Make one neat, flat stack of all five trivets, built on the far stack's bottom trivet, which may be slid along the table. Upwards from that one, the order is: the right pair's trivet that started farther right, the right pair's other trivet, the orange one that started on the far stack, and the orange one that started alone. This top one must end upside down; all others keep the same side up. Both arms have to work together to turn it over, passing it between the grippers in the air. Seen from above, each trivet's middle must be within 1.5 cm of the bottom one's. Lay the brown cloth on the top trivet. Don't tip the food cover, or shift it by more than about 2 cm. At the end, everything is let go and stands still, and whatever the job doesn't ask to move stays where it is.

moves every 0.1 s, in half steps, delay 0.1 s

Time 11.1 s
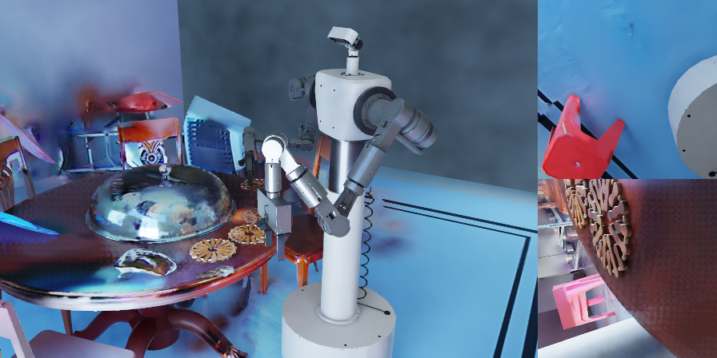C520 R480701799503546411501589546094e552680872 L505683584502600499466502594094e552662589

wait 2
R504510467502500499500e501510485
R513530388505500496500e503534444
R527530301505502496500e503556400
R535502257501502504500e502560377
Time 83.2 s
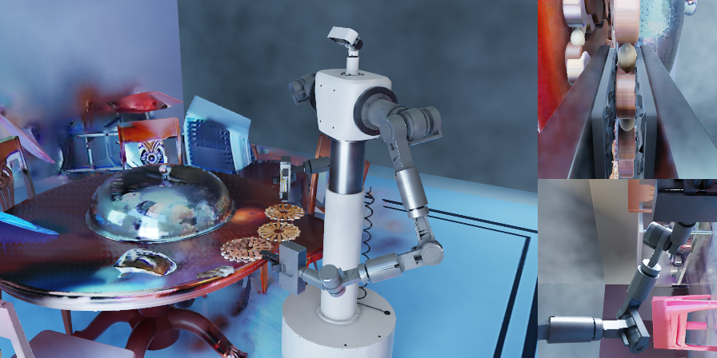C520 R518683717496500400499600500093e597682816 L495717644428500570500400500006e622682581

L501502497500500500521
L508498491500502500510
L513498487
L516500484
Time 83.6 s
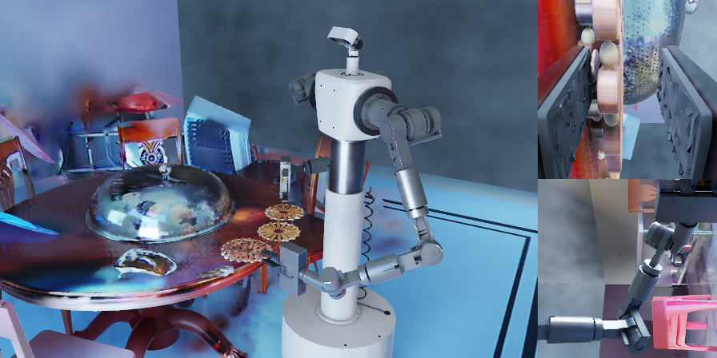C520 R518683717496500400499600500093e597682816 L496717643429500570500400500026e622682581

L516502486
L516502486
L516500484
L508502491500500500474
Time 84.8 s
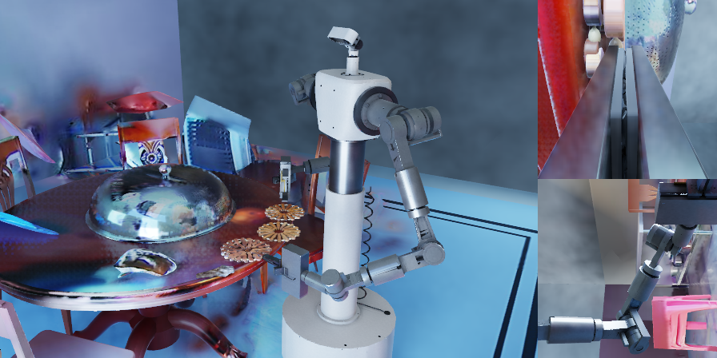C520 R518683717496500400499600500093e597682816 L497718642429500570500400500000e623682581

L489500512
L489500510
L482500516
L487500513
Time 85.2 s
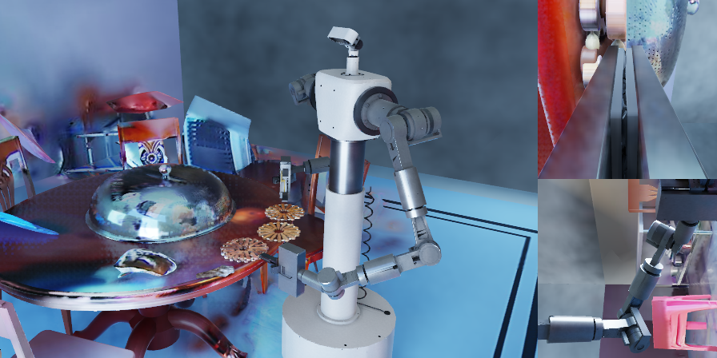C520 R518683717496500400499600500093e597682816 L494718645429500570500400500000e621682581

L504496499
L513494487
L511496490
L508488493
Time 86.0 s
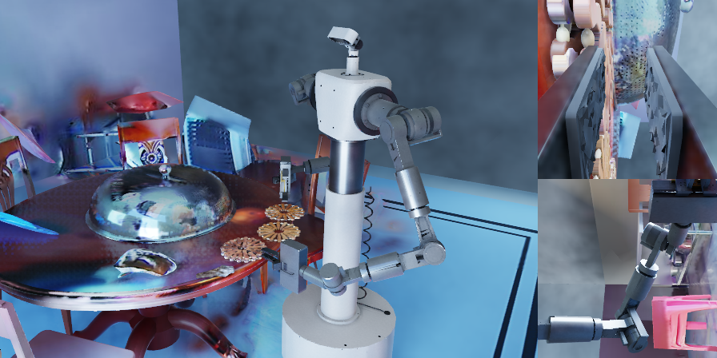C520 R518683717496500400499600500093e597682816 L497714642429500570500400501027e624680578

L513486489500500500518
L513486489500500500505
L511488488
L506494494
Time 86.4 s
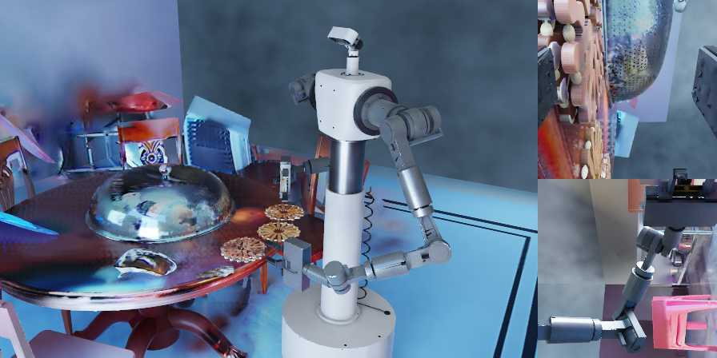C520 R518683717496500400499600500093e597682816 L500710640429500570500400500056e626678576

hold
hold
hold
L532520553499510498500e508510516
L604552668499532498500e523530551
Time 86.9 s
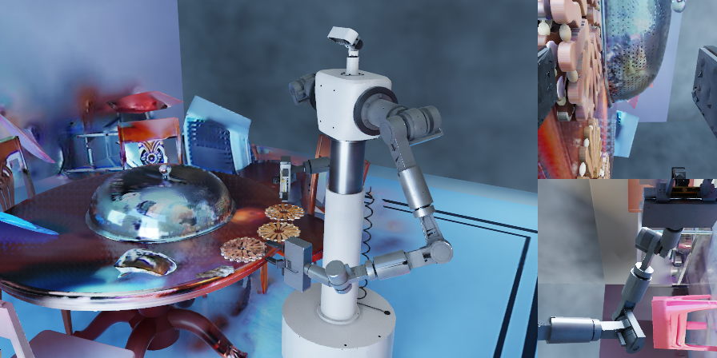C520 R518683717496500400499600500093e597682816 L502711643430501572500400501056e628679579

L661558746500546500500e533544580
L638534701503538501500e531534568
L562510587503516501500e513514532
L511502515
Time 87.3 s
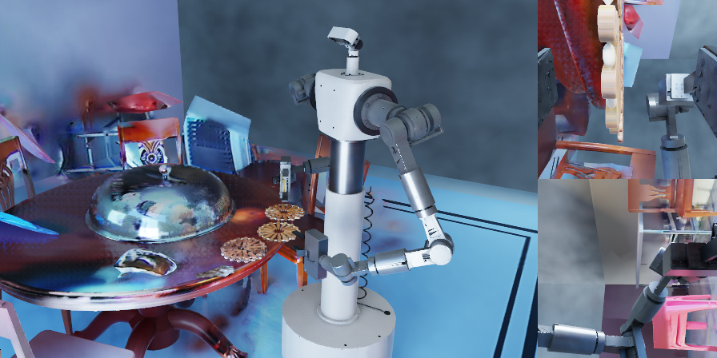C520 R518683717496500400499600500093e597682816 L527720680450500587499400500056e633684588

hold
hold
hold
L495502510500500500490
L489504518500500500490
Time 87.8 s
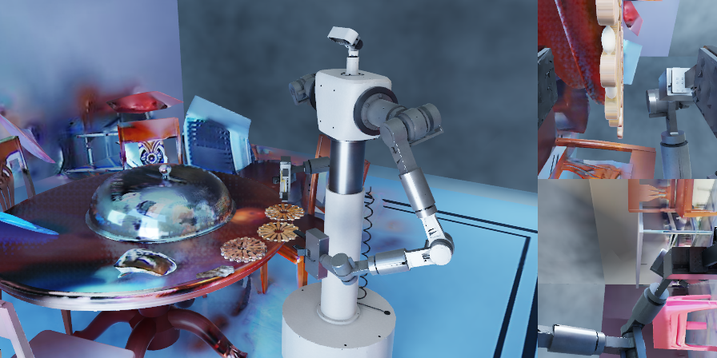C520 R518683717496500400499600500093e597682816 L527720680450500587500400500053e632685589

L486504521
L486504521
L492502515
L494502513
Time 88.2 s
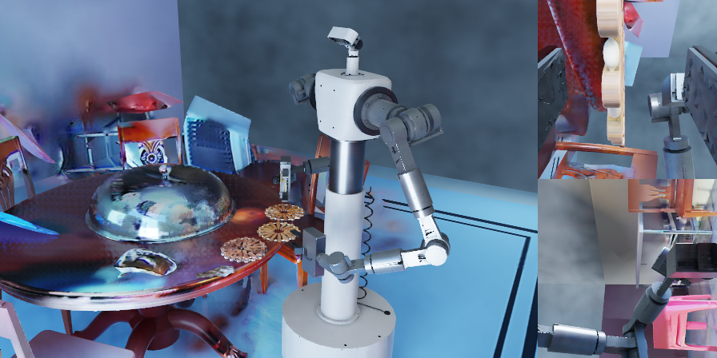C520 R518683717496500400499600500093e597682816 L524720684450500587500400500047e630686591

L492502513
L490502514
L494502508
L499500504500500500460
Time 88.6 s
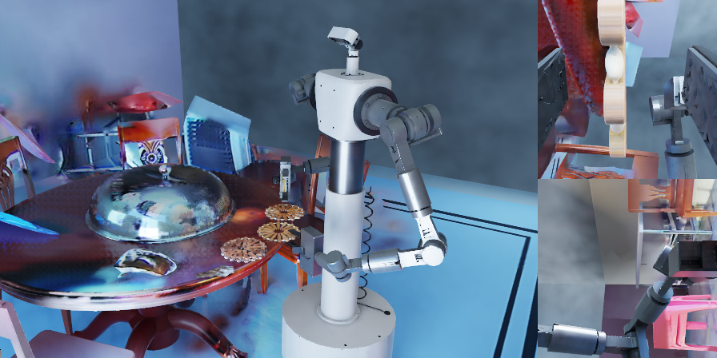C520 R518683717496500400499600500093e597682816 L523721687450500587501400500047e629687593

L499500503500500500460
L498500501500500500473
L501500502500500500492
L501500502500500500495
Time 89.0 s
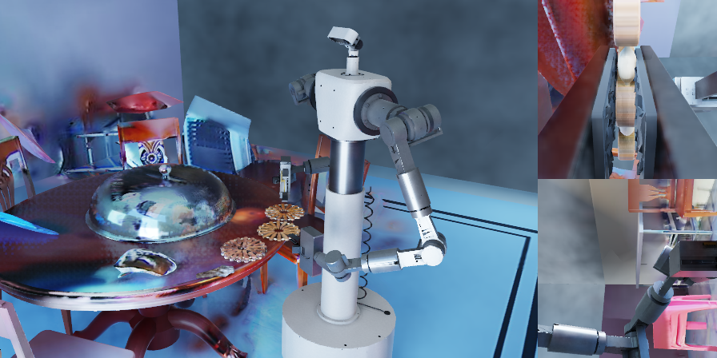C520 R518683717496500400499600500093e597682816 L523721687450500586500400501006e628688593

L499500503500500500495
L498490501500500500495
L500480500
L500478500
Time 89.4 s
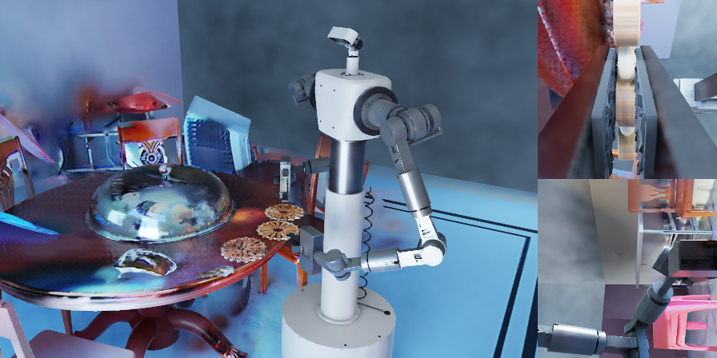C520 R518683717496500400499600500093e597682816 L522720688450500586500400500006e628687593

L500480500
L502478499
L500478500
L500490500
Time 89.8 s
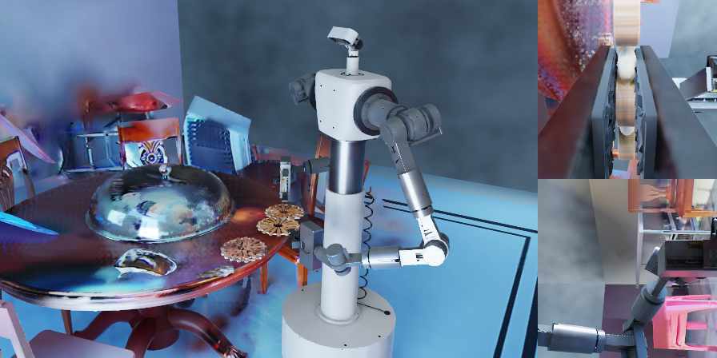C520 R518683717496500400499600500093e597682816 L522715688450500586500400500006e629686590

hold
hold
hold
L467502452499492498495e492492484
L398500340499470498495e485478454
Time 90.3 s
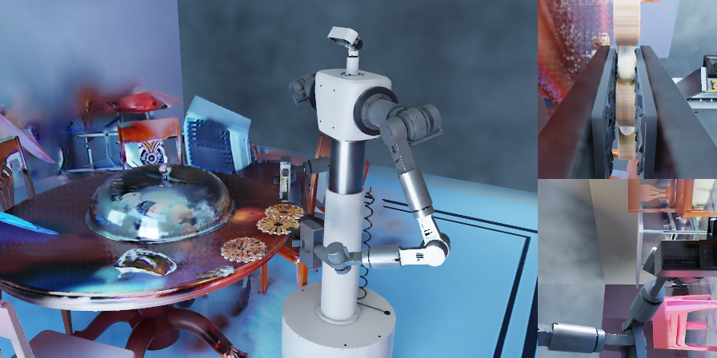C520 R518683717496500400499600500093e597682816 L520714685448500586500400500006e628684586

L351484248500454500495e479466437
L380472283501460502495e484470451
L451482409501482502495e493488479
L492496484
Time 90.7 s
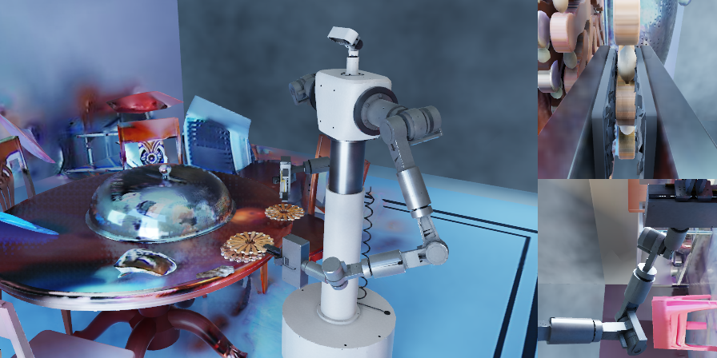C520 R518683717496500400499600500093e597682816 L497711645428500569500400500006e625680579

hold
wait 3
R503498501e503498503
R507498508496504499500e518490511
R515498518492510501500e540476518
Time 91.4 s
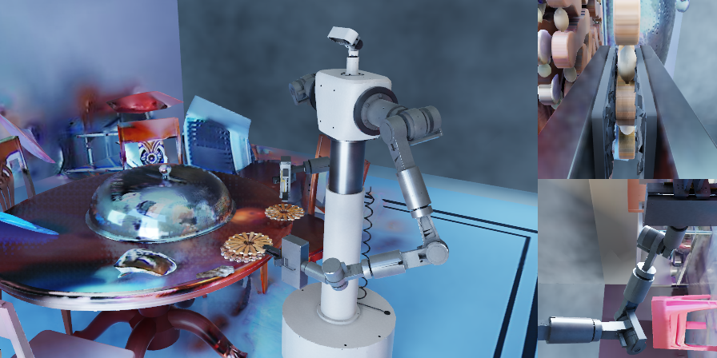C520 R518683718495499400499600499093e598681817 L497711645428500569500400500006e625680578

R520498529490516501500e559462525
R521502539492522501500e570450532
R523508549493526498500e580436537
R523516562496532495500e582424538
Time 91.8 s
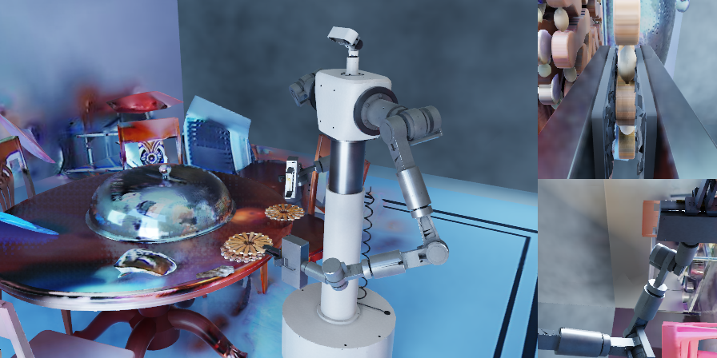C520 R522682725482492402496600493094e610673822 L497711645428500569500400500006e625680578

R524528572500536494500e583414540
R526538580506536492500e578408537
R531550587513536487500e573402535
R535556587518534485500e563402530
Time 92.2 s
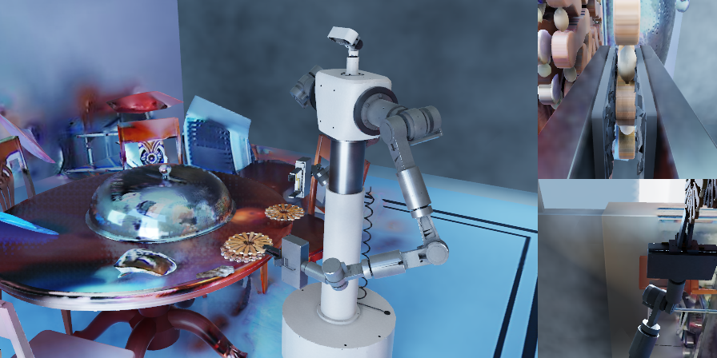C520 R527690742454497411499600497094e628653831 L497711645428500569500400500006e625680578

R542560587520530485500e553402527
R545554580520524485500e543412522
R544548568520520485500e533424518
R536536551515514489500e521442514
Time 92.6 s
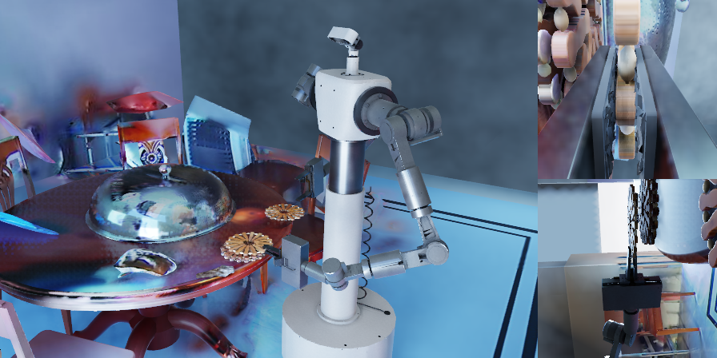C520 R534700758439513422508599510094e637637835 L497711645428500569500400500006e625680578

R525522532508508493500e513466506
R511508513e505486503
hold
hold
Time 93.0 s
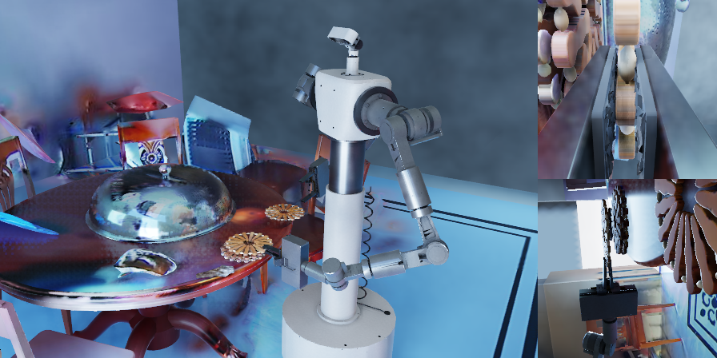C520 R539704763436520426513598515094e640630837 L497711645428500569500400500006e625680578

hold
hold
R499512498497500503460 L500510500
R497522499494500506460 L501518502
R497514499495500504471 L501512502
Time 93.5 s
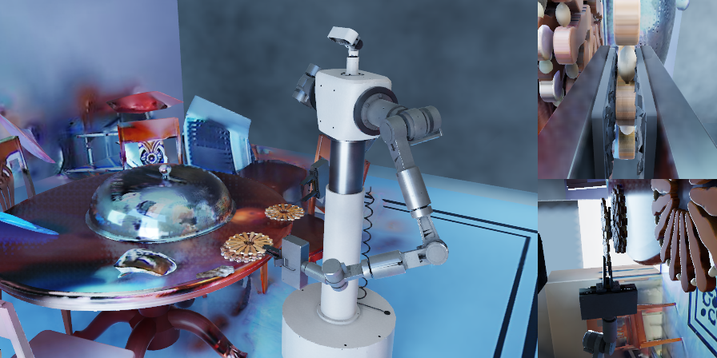C520 R539707763436517425511598513058e639633837 L498713646428500570500400500006e625680579

R497516499495500504487 L500512500
R497524499494500506495 L501520502
R496516499496500506500 L501512502
R497514499495500504500 L502502499500500500521
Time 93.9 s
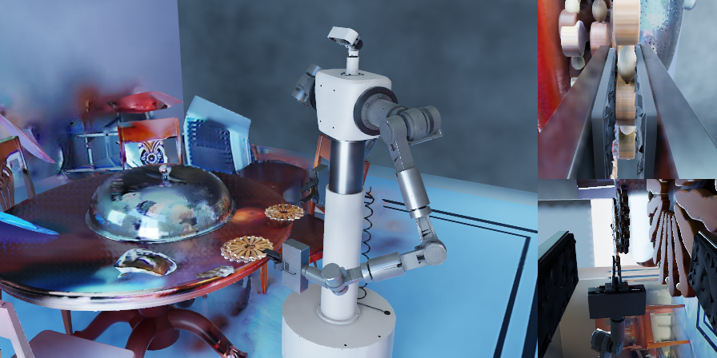C520 R539710763435513425508599510047e636638836 L498716646428500570500400500006e625682581

R499522498494500506500 L503500497500500500521
R497514499495500504500 L501500497500500500510
R496514499493500504500 L508500491
R497524499492500507500 L514500485
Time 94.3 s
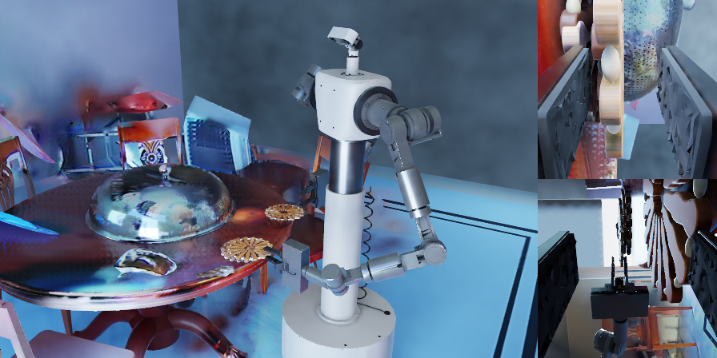C520 R539714763435507424505600505047e633644835 L499716645428500570500400500026e625681581

R497516499 L510502491
R497512497497500503500 L510502492
R496520495496500506500 L513500487
R491520490495500504500 L516500484
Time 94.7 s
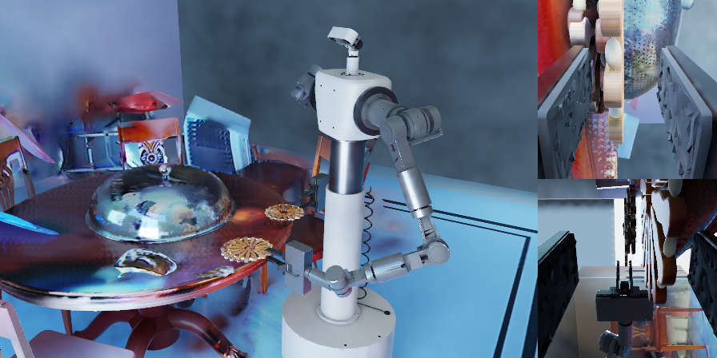C520 R538717762435503424501600502047e630649834 L501716643428500570500400500026e627681580

R485514486 L518500484
R484508482 L510502491500500500474
R483506480 L500504500500500500474
R489504487 L498504501499500498492
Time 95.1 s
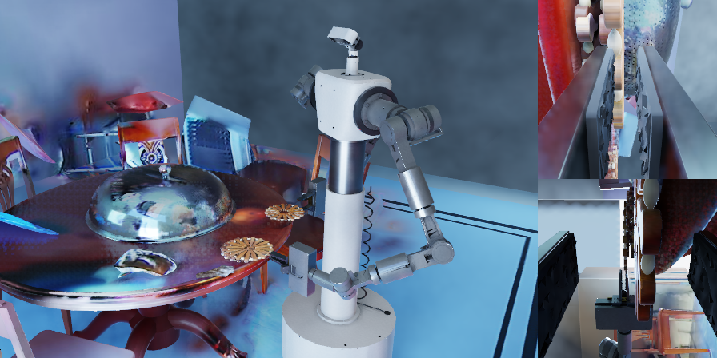C520 R535720760435501424500600501047e627654832 L504716641428500570500400500004e629680579

R489504487 L498502501
R485506482 L497502503
R489502487
R496500495499500503460 L492502507
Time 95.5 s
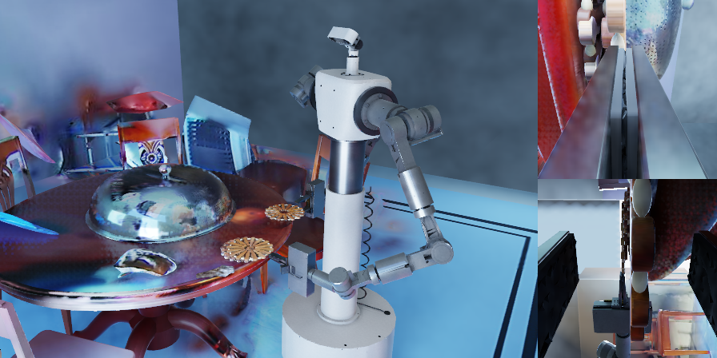C520 R532721757435500424500600501047e626656830 L503716641428500570500400500000e629680579

R497500499498500501460 L487502511
R497500499500500500472 L484500514
R499500498500500500491 L482500516
R499500498500500500495 L484500516
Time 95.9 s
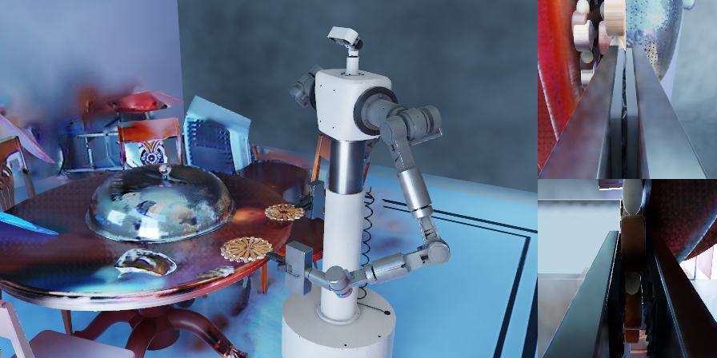C520 R532721756435500424500600500006e626657830 L500716644428500570500400500000e626681580

R499500498500500500495 L484500514
R499490498500500500495 L484500514
R500478500 L484500514
R500474500 L496496501
